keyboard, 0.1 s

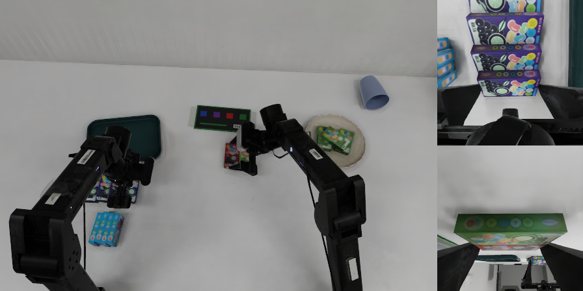R 56 870 437, -72 69 2, -4 -1 -100, 82. L -248 860 325, 5 100 0, 6 -1 100, 86. Camera 883, 1 88 48, 100 -1 0

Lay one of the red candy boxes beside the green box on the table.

R> z6 L> x10
